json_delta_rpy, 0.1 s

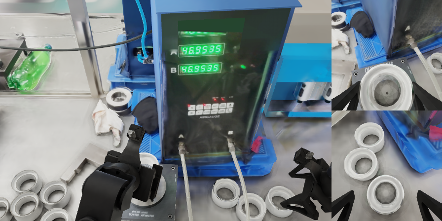R 403 -257 81, 28 60 -75, 90 -43 -1, 87. L 397 89 178, 73 -26 -64, -34 -94 -1, 69. Camera 11 21 762, 69 3 -72, 3 -100 -1

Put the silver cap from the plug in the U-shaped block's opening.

{"right": {"grip": 0.88}, "left": {"position": {"x": 2.9, "y": 10.9, "z": -4.2}, "rotation": {"roll": 0.4, "pitch": 0.5, "yaw": -1.6}, "grip": 0.28}}
